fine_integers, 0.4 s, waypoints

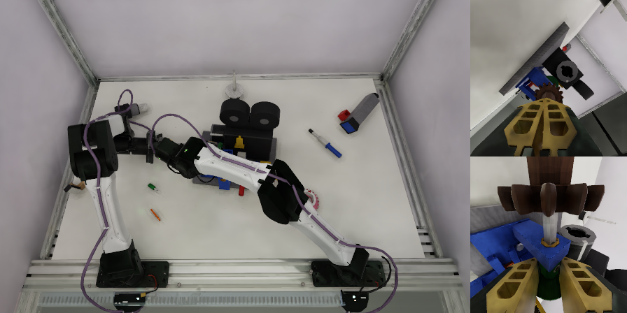R 355 86 92, 67 -25 -70, 70 -10 71, 24. L 383 211 73, 4 -98 -20, 70 -11 70, 0. Camera -159 -4 966, 49 2 -87, 0 -100 -2
35549,8562,9211,18620,15207,5085,2376,38278,21120,7296,16525,7083,-5261,0

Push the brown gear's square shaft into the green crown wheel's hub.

35564,8547,9152,18607,15194,5088,0,38424,20967,7959,16449,7029,-5154,0
